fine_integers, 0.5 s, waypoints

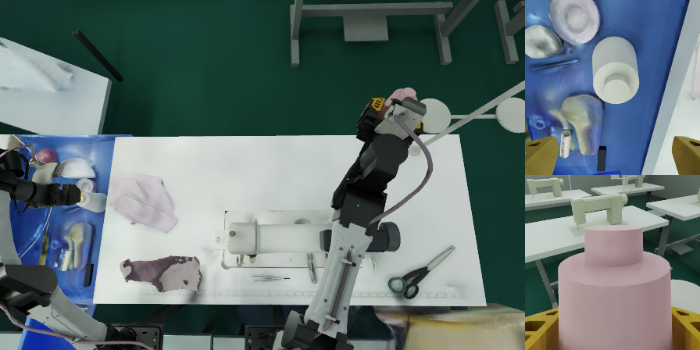R 559 -470 371, 85 -49 -18, -49 -87 1, 60. L 415 428 93, 0 -2 -100, 8 -100 2, 73. Camera 296 -202 928, 22 3 -98, 0 -100 -3
55925,-46955,37104,21143,-5476,17602,5952,41490,42782,9274,31188,1321,-91,7302

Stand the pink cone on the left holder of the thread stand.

57555,-54825,38310,19069,-5211,19083,1846,41497,42784,9277,31189,1321,-86,7366
